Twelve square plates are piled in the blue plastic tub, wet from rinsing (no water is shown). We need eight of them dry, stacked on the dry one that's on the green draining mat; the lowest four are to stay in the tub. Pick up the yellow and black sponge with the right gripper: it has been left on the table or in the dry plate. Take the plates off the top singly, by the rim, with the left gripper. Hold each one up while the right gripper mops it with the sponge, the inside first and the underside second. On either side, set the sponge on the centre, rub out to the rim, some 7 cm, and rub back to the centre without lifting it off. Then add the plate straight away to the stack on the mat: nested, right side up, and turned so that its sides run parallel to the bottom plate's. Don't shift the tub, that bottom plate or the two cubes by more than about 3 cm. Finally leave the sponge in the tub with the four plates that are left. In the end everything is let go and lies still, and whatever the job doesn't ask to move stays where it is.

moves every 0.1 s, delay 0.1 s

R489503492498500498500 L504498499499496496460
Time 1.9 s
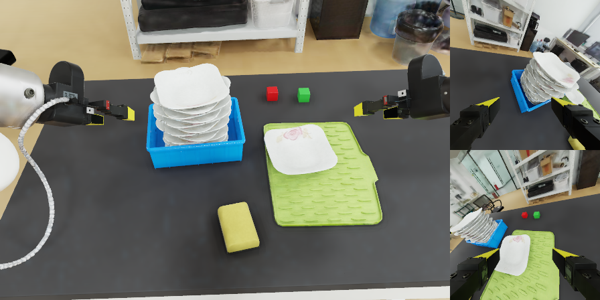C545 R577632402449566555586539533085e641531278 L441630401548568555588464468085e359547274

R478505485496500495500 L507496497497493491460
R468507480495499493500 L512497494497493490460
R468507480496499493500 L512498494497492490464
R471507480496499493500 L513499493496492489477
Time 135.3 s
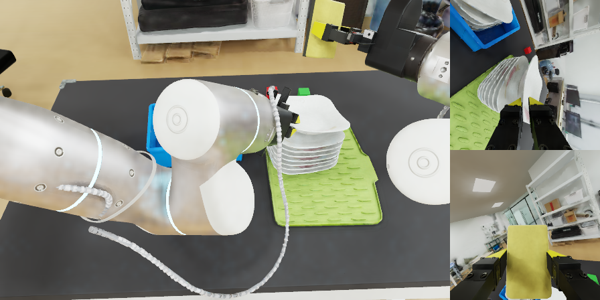C545 R545585405434509575571541557056e639539288 L534632394550560563539420545008e436541297

R499502501 L499499502
L498499503
L498499503
L499499502
hold
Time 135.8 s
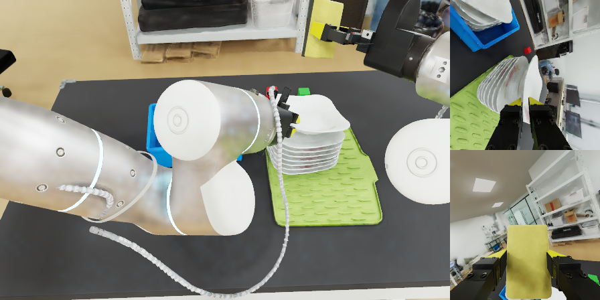C545 R545585406434509575571541557056e639539289 L534632394550560563540420545008e436542298

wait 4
L500505500502500498493
L501510500504500496493
L500518499502501496493
L500518498501501497493
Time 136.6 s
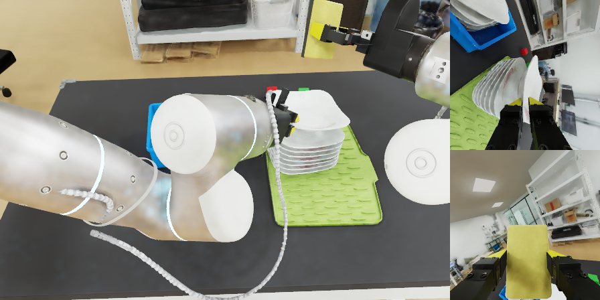C545 R545586406434509575571541557056e639539289 L534633395552555566537416540008e435545301

L499511499500500498514
L500505498500500499509
L499499495500500499505
L498499492
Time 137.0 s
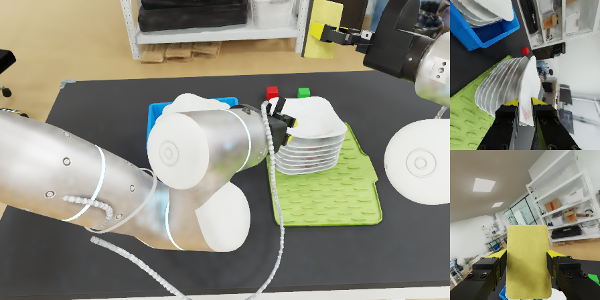C545 R545586406434509575571541557056e639539289 L533636395553552567535415539017e432550305

L490495482
L484491473
L479486480499503500500
L476483492499506500500
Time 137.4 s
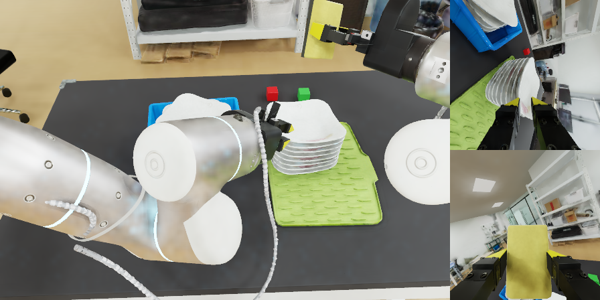C545 R545586406434509575571541557056e639539289 L530634388554553566536415538017e427547303

L466486508499505499500
L460493514499504498500
L458500517498503498500
L458503517498504498500
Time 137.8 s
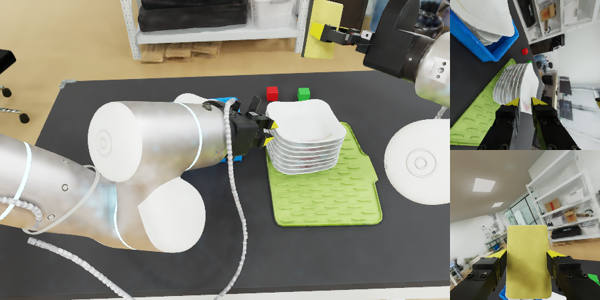C545 R545586406434509575571541557056e639539289 L520630388560553560541415534017e409548303

L459502517498504498500
L457502518498503497500
L458501518499503497500
L459503518499503497500
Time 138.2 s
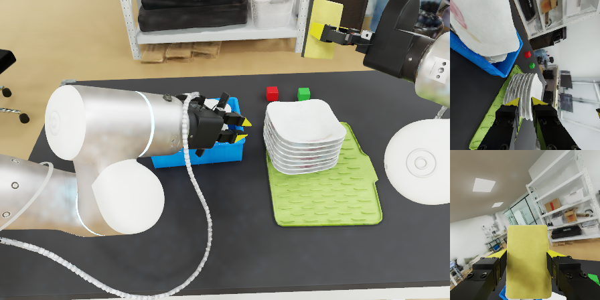C545 R545586406434509575571541557056e639539289 L505633393566554552544416531017e385559303

L459503517499504498500
L459503517498504498500
L459502517499503498500
L460502517499503498500
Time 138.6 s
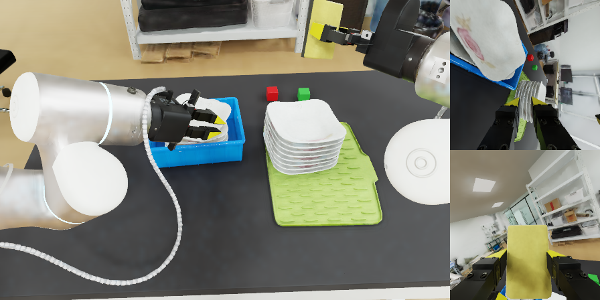C545 R545586406434509575571541557056e639539289 L492635398571554546546416528017e368570299

L461504516498504498500
L460503517499504498500
L460503517499504498500
L461504516499504498500
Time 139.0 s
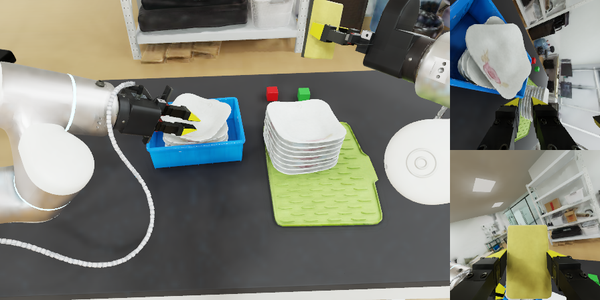C545 R545586406434509575571541557056e639539289 L481637402575554539548416525017e358577295

L461503517500504499500
L462504516499504499500
L462504517499504499500
L464504517500504499500
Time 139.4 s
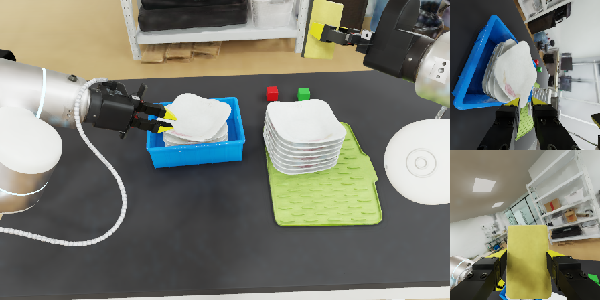C545 R545586406434509575571541557056e639539289 L468639407579553531549415521017e352581291

L475502512
L480502511500501500500
L484503507499503500500
L482502511499502499500
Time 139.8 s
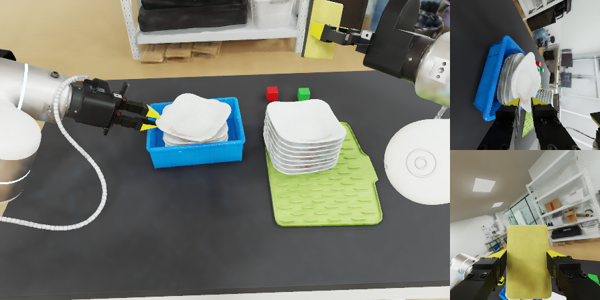C545 R545586406434509575571541557056e639539289 L458641411580553527550415519017e350583290

L485503508500502500500
L494505507
L501506506
L505507503
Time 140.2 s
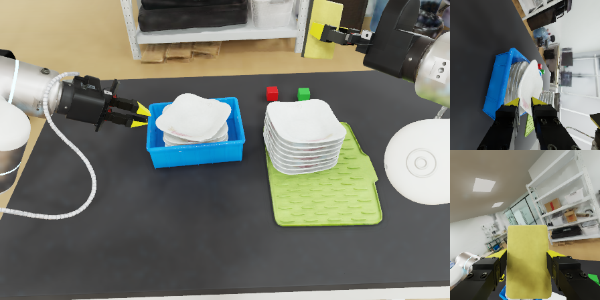C545 R545586406434509575571541557056e639539289 L453642414581553526550415518017e350585290

L505506502
L504506502
L503505502
L503506502
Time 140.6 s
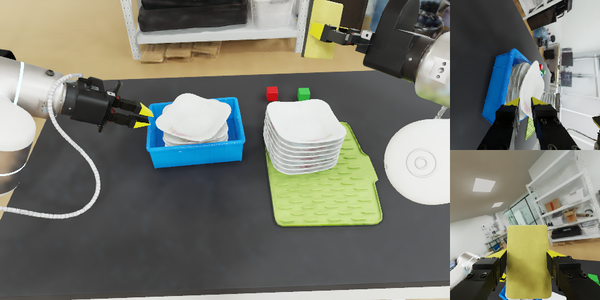C545 R545586406434509575571541557056e639539289 L454644416581553526550415518017e351586292

L503505501
L503503500
L503501499
L502501499
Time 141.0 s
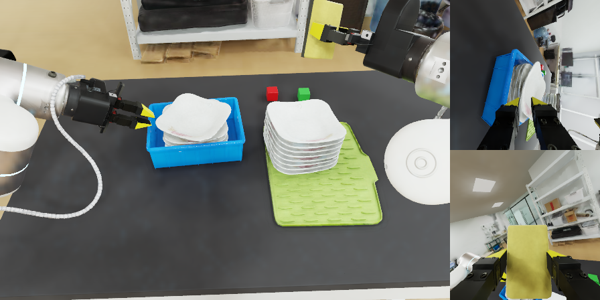C545 R545586406434509575571541557056e639539289 L455646417581553525550415518017e351587292

L502501498
L502501498
L502501498
L502501498
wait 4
L506504502
L513508504
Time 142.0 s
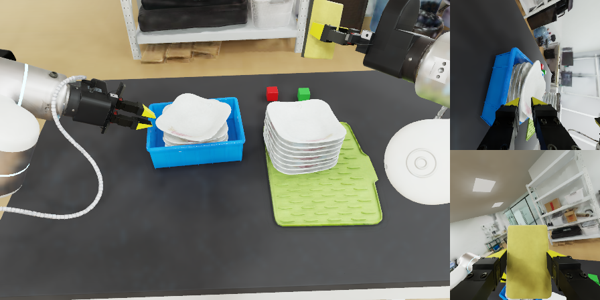C545 R545586406434509575571541557056e639539289 L456646417581553525550415518017e352588293

L515509504
L513508504
L506505503500500500483
L501503502500500500483
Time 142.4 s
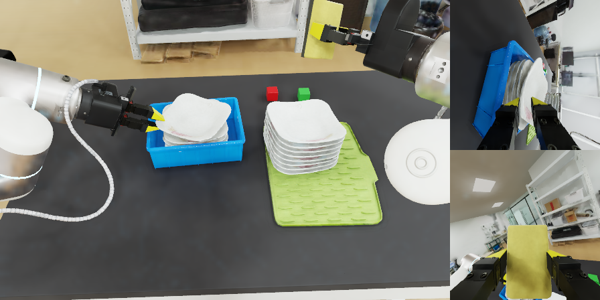C545 R545586406434509575571541557056e639539289 L460649417581553525550415518012e354590295

L498498502500500500494
L498496502500500500494
L498482502501499500494
L499469502
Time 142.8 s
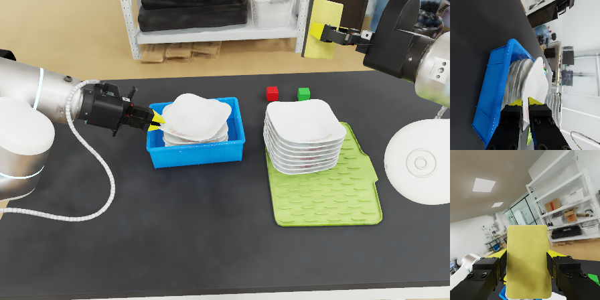C545 R545586406434509575571541557056e639539289 L461649417581554524550416518007e354589296

L503453501503498500494
L508443500504497500494
L517442496505497499494
L522445494505497499494
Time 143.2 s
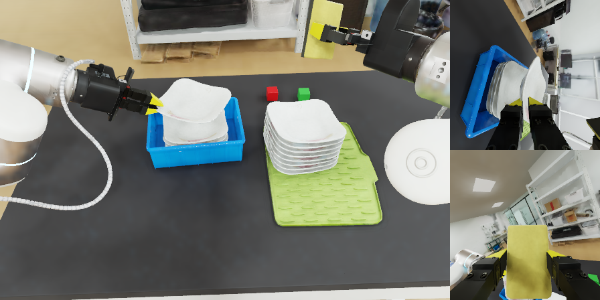C545 R545586406434509575571541557056e639539289 L463631418580552530549415518007e355580293

L527457490504498500494
L529464489504498500494
L532474488504498500494
L534481487503499500494
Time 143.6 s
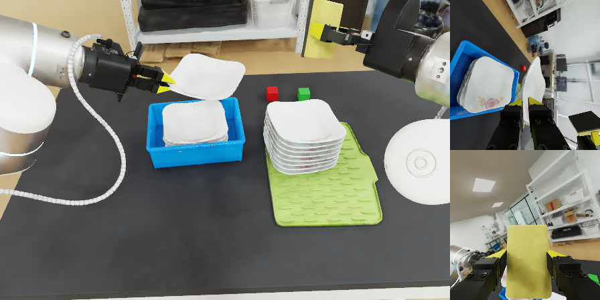C545 R545586406434509575571541557056e639539289 L472619415579551536548414517007e357574293

L537486485503499500494
L539489486503499500494
L541495484502499500494
L541499484502499500494
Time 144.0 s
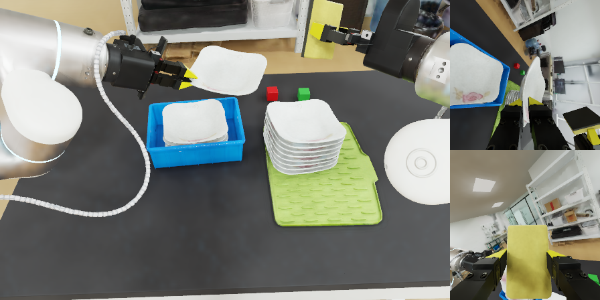C545 R545586406434509575571541557056e639539289 L486614410577549542547413515007e363571296

L539509484503499500494
L536517486
L535522486501499500494
L533520488502498500494
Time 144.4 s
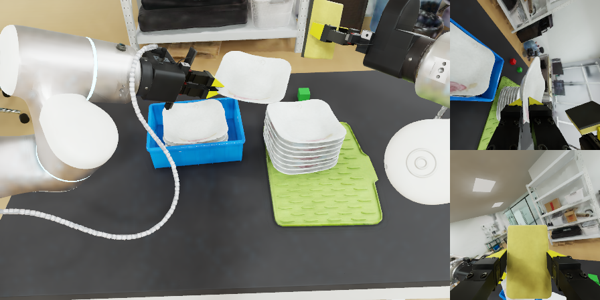C545 R545586406434509575571541557056e639539289 L497617406576547546546412514007e369570301

L536505485502499500494
L536490485501499500494
L537473487503499500494
L536465488505498500494
